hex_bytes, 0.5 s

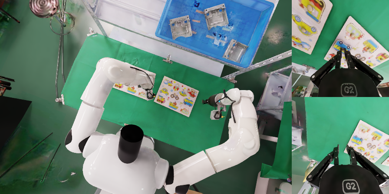R 400 1125 69, 1 100 -1, -100 1 1, 30. L -11 1207 206, -3 99 12, -97 0 -26, 11. Camera 1233, -1 100 10, 100 1 0

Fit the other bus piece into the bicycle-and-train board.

809800807800800800B0080080983F800800800FFF
